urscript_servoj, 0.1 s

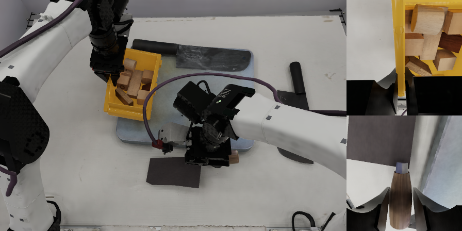R joints 47 103 69 -53 -8 -36, 201 -83 73, -7 14 -99, 100 -1 -7, 36. L joints -19 120 112 -72 -5 -8, 392 186 144, 18 5 -98, -12 -99 -7, 10. Camera 1 8 736, 43 3 -90, 1 -100 -3
servoj([0.8240, 1.7890, 1.2126, -0.9282, -0.1370, -0.6342]) # right
rq_move(156) # right
servoj([-0.3331, 2.0977, 1.9589, -1.2537, -0.0958, -0.1370]) # left
rq_move(227) # left

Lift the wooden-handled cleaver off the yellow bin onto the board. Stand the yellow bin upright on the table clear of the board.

servoj([0.7469, 1.7728, 1.2893, -0.9769, -0.1188, -0.7358]) # right
rq_move(255) # right
servoj([-0.2509, 2.0547, 1.9375, -1.1802, -0.0266, -0.0656]) # left
rq_move(255) # left
